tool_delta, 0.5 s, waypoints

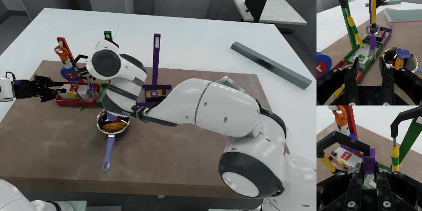R -251 515 551, -40 65 65, 85 1 52, 19. L -398 581 486, 76 44 48, 53 2 -85, 44. Camera 851, 4 82 57, 100 -5 0

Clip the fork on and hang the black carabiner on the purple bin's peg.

R499503499500500499481 L488496438499478499499
